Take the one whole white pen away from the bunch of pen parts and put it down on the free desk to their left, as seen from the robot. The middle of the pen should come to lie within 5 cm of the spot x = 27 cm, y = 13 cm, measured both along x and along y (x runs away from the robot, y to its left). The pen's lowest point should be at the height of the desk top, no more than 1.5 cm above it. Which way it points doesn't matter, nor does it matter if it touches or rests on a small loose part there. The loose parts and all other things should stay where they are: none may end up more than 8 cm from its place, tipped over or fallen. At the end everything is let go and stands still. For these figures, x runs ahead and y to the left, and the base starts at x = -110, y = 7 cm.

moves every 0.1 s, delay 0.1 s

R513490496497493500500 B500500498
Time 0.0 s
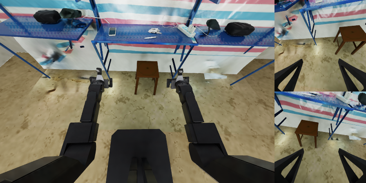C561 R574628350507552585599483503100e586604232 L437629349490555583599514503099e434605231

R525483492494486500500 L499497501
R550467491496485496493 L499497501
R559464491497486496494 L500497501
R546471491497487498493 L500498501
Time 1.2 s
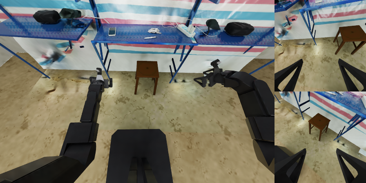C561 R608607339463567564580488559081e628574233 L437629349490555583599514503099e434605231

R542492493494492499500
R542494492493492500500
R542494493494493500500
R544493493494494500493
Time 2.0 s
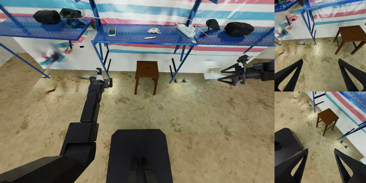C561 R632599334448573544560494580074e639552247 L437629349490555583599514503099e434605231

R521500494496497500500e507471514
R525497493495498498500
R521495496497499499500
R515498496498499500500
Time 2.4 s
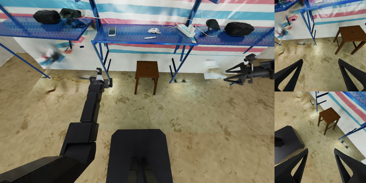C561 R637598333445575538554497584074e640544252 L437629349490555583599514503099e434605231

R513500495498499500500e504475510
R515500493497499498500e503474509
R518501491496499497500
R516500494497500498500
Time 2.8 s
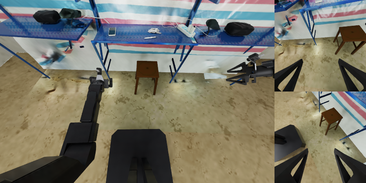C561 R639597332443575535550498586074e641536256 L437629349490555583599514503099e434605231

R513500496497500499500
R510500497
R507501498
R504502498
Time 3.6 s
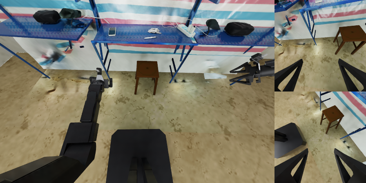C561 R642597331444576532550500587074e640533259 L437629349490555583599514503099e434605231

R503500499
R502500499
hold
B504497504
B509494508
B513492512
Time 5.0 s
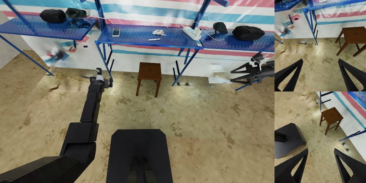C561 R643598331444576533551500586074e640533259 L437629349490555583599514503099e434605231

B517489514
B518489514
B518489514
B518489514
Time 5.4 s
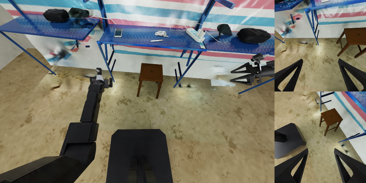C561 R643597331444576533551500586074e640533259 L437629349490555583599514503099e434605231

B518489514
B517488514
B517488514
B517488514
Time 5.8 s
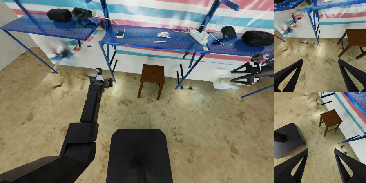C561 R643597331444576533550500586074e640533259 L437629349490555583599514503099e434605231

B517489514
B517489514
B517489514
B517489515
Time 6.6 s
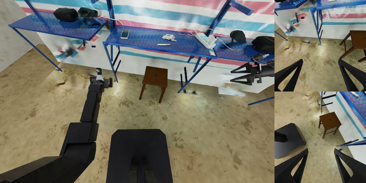C561 R643597331444576533551500586074e640533259 L437629349490555583599514503099e434605231

B517489514
B517488514
B517488514
B517488514
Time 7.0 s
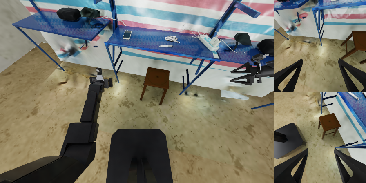C561 R643597331444576533551500586074e640533259 L437629349490555583599514503099e434605231

B517489514
B517489514
B517489514
B517489514
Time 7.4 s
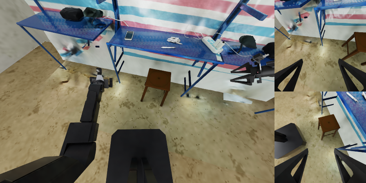C561 R643597331444576533550500586074e640533259 L437629349490555583599514503099e434605231

B517489514
B517489514
B517489514
B517489514
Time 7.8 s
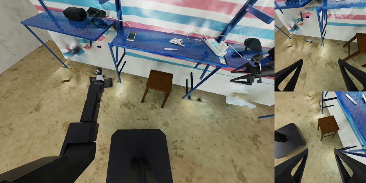C561 R643597331444576533551500586074e640533259 L437629349490555583599514503099e434605231

B518489514
B518488514
B518488515
B517488514
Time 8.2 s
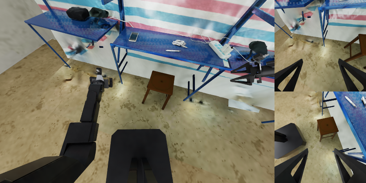C561 R643597331444576533550500586074e640533259 L437629349490555583599514503099e434605231

B517488515
B517489514
B517489514
B517489514
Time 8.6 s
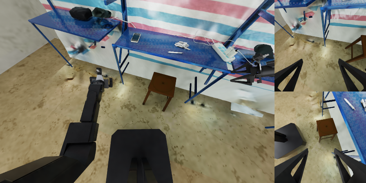C561 R643597331444576533550500586074e640533259 L437629349490555583599514503099e434605231

B517489514
B517489514
B517489514
B517489514
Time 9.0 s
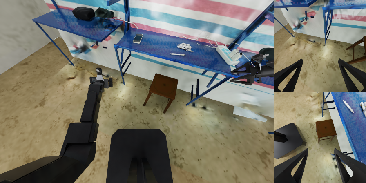C561 R643597331444576533550500586074e640533259 L437629349490555583599514503099e434605231

B517488514
B517488514
B517488514
B517489514
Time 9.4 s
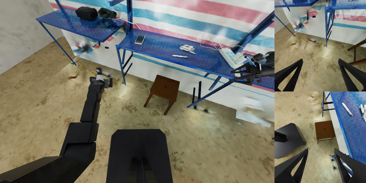C561 R643597331444576533550500586074e640533259 L437629349490555583599514503099e434605231

B517489514
B517489514
B517489514
B517489514
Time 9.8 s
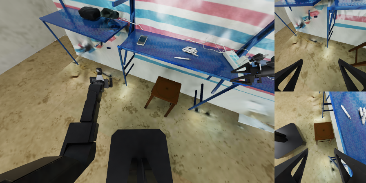C561 R643597331444576533550500586074e640533259 L437629349490555583599514503099e434605231

B517488514
B517488514
B517488514
B517489514
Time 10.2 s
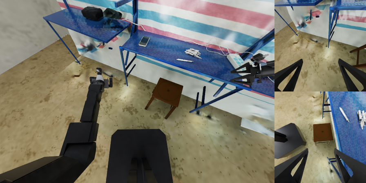C561 R643597331444576533550500586074e640533259 L437629349490555583599514503099e434605231

B517489514
B517489515
B517489515
B517488515
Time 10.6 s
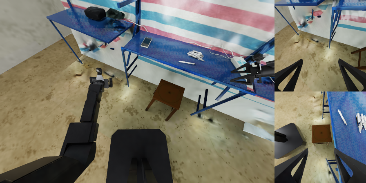C561 R643597331444576533550500586074e640533259 L437629349490555583599514503099e434605231

B517488514
B517488514
B517489514
B517489514
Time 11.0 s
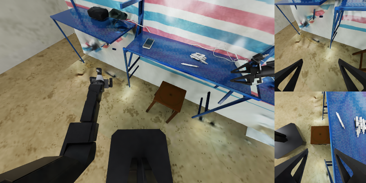C561 R643597331444576533550500586074e640533259 L437629349490555583599514503099e434605231

B517489514
B517489514
B517488514
B517488514
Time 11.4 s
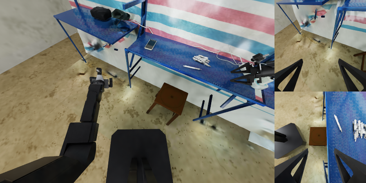C561 R643597331444576533550500586074e640533259 L437629349490555583599514503099e434605231

B517488514
B517489514
B517489514
B517489514
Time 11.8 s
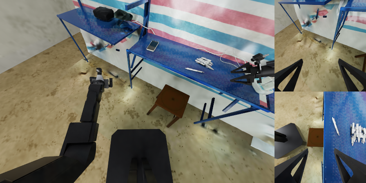C561 R643597331444576533550500586074e640533259 L437629349490555583599514503099e434605231

B517489514
B517489514
B517489514
B517489514
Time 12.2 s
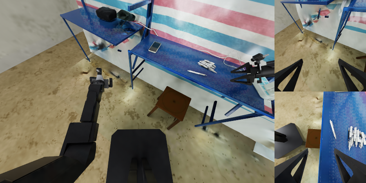C561 R643597331444576533550500586074e640533259 L437629349490555583599514503099e434605231

B517489514
B517489514
B517489514
B517489514
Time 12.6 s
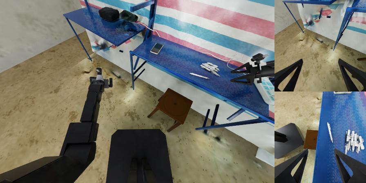C561 R643597331444576533550500586074e640533259 L437629349490555583599514503099e434605231

B517489514
B517489514
B517489514
B517489514
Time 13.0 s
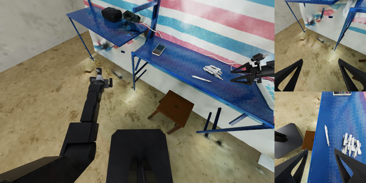C561 R643597331444576533550500586074e640533259 L437629349490555583599514503099e434605231

B518490514
B518490514
B518490515
B518490515
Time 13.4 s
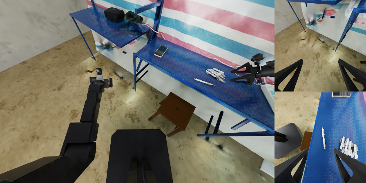C561 R643597331444576533550500586074e640533259 L437629349490555583599514503099e434605231

B518490514
B518490514
B513492510
B509495506
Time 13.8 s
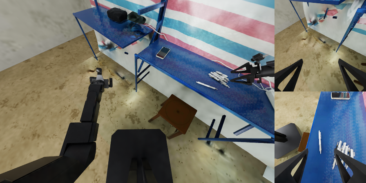C561 R643597331444576533550500586074e640533258 L437629349490555583599514503099e434605231

B505498503
hold
hold
hold
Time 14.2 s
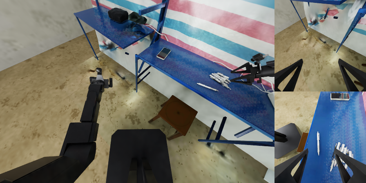C561 R643597331444576533550500586074e640533259 L437629349490555583599514503099e434605231

R500507500e500508498 L499506500e500507500
R500514500e500515498 L500514500e500514500
R500521500e500521499 L500521500e500521500
R501528499e501527498 L500527500e500527500
R501532499e500532499 L499531500e500531500
R500536500e500536499 L500536500e500535500
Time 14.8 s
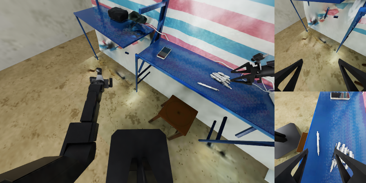C561 R644597331445577533551499586074e640533259 L437629349490555583599514503099e434605231

R499538501e501538498 L499539499e499539500
R496544500e501541499 L499542499e499543500
R495545500e501542499 L500542499e499547500
R497537500e503535497 L500536499e499545500
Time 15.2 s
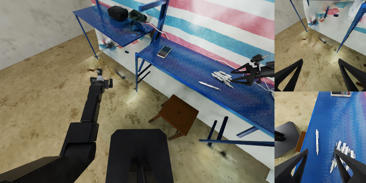C561 R644600332445577533550499586074e640535259 L437632349490554584599515503099e434605231

R498531499e505529496 L501531499e499542500
R500527498e505525495 L501526499e498540500
R501525497e505523495 L501524500e498538500
R500525498e505523495 L501522500e498536500
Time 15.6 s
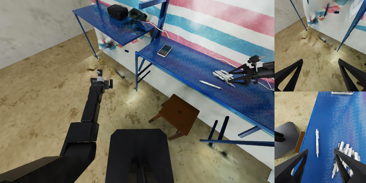C561 R642601332443576533550500587074e639536260 L437633349490555583599514503099e434605231

R504522498e505521495 L501522500e498534500
R506519499e505520495 L501519501e498532500
R505519499e504520495 L501519501e499530501
R503520499e503521495 L501519501e499528500
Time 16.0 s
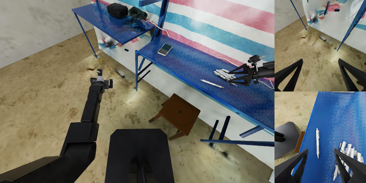C561 R642599332444576533550500586074e640535260 L437631348490556582599514503099e434605231

R504520498e503521495 L501519501e499527500
R504519499e502520496 L501519501e499525500
R503519499e502520497 L501519501e500523500
R501518500e502519497 L502519500e500521500
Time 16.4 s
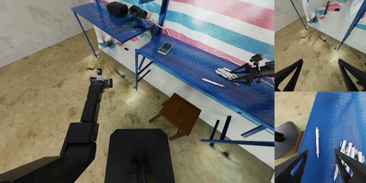C561 R643599331444577532551501586074e640533259 L437630348490556582599514503099e434605231

R501516500e502518497 L502517500e500519500
R502514499e501516497 L502515500e500517500
R502512499e502513497 L502512501e500515500
R502512499e501511497 L502510501e500513500
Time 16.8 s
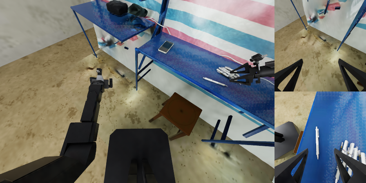C561 R643598331444576533551501586074e640533259 L437630348489556582599514503099e434605231

R502509499e502510497 L502509501e500511500
R502505500e502507497 L502507500e500509500
R501503500e501504497 L501504500e500506500
R500503499e502502497 Le499505500
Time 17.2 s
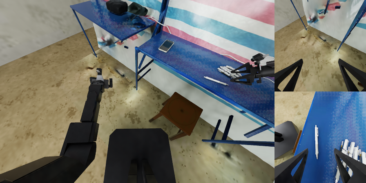C561 R644598332444576533551500586074e640533259 L437630349490555583599514503099e434605231

R501503499e502502497 Le499505500
R500502499e502502497 Le499505500
R500504499e501503497 L501503500e500504500
hold
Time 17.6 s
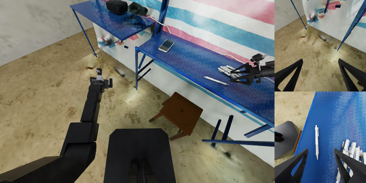C561 R643598331444576533551500586074e640533259 L437630348489556582599514503099e434605231

R501502499
hold
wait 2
R493508497500498499463
R485514495500497499463
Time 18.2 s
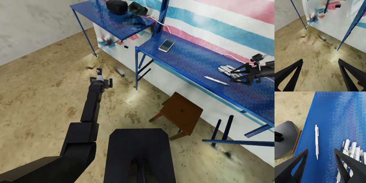C561 R643599331446577532551500586061e640534259 L437630348490556582599514503099e434605231

R479521496501495501476
R482524499501495501500
R485523502500496500500
R486525500498498500500e495505509
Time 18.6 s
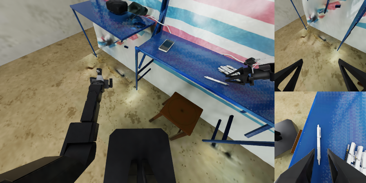C561 R639604331444576533548497588036e640537257 L437630348490556583599514503099e434605231

R486523501e495503510
R492518499497499500500
R496512502
R495511504
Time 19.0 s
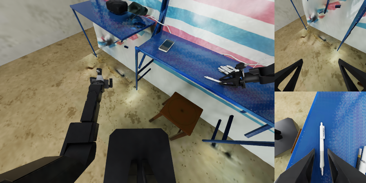C561 R636610330444577530546499589036e639538259 L437630348490555583599514503099e434605231

R496509503500500501464
R497506501499500501464
R497507501499500500478
R498506502499500500493
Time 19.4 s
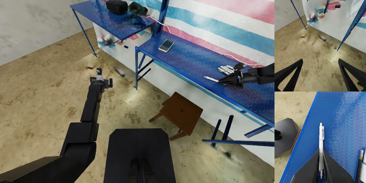C561 R635611331443576530546499589009e639538259 L437630348490555583599514503099e434605231

R497506502499500500493
R497506502499500500493
R497498501
R497491501
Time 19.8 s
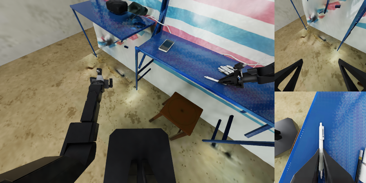C561 R635611331444577530546499589009e639538260 L437630348490555583599514503099e434605231

R498476505
R499464508
R499467512504500501493
R501480508505500501493e504488497
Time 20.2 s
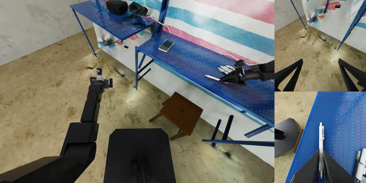C561 R634604333444578528546501589009e639537260 L437630348490555583599514503099e434605231

R504492500e504491497
R507495495
R505493498
R504492499
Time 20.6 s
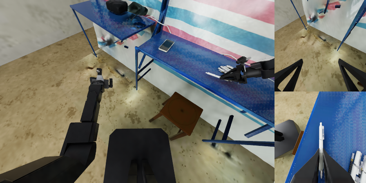C561 R633603334443577529546500589009e639535260 L437630348490555583599514503099e434605231

R504495498
R502498500
hold
hold
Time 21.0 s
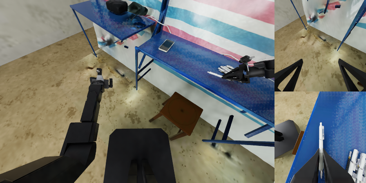C561 R634602333443576530546500589009e640534259 L437630348490555583599514503099e434605231

hold
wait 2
R499497515500507500493
R498493529500514500493
R495491531503513504493
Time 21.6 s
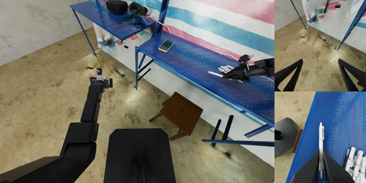C561 R636597338449579535553497585009e640535259 L437630349490555583599514503099e434605231

R495503524500514504493
R498506524498519502493
R498507526499520502493e498511498
R493511523499518502493e498510499
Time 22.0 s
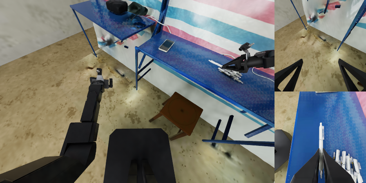C561 R637595351458576550574498567009e638540260 L437630349490555583599514503099e434605231

R490510523498516500493
R488509524499516502493
R485508528500516503493
R483510529501516503493
